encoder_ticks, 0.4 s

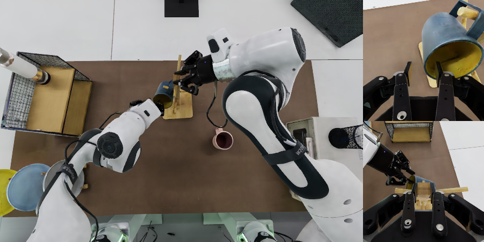R joints 1 36 31 -61 21 117 -64, 707 14 338, 10 69 -72, 99 -14 1, 28. L joints -33 11 8 -118 -2 165 -9, 671 120 173, 56 -19 -81, -23 -97 6, 40. Camera 479 12 882, 15 -1 -99, -2 -100 1
2055,2454,2401,1352,2291,3380,1325,28,1674,2179,2135,705,2030,3923,1945,40

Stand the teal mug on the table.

2051,2455,2408,1346,2297,3390,1321,0,1667,2204,2143,735,2049,3921,1923,40
